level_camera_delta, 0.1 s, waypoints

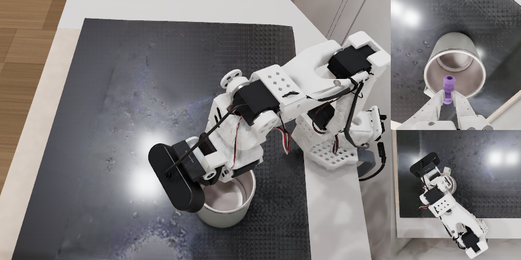R 24 430 149, -15 98 -9, 45 -1 -90, 7. Camera 558, -2 89 45, 100 3 0

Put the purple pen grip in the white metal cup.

R510498493501492500493
